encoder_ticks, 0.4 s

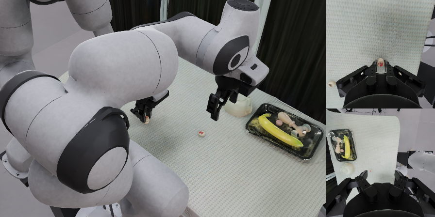R joints 0 -40 -1 -154 -1 114 45, 334 -257 313, 0 -1 -100, -100 -1 0, 85. L joints -18 10 -8 -158 7 168 12, 336 67 35, 0 0 -100, -100 0 0, 22. Camera -274 -567 1021, 51 45 -73, 67 -74 0
2046,1596,2042,301,2035,3341,2555,85,1838,2159,1953,248,2122,3955,2186,22

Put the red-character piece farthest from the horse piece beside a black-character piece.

2046,1596,2042,301,2035,3341,2555,85,1835,2163,1957,252,2127,3957,2181,0
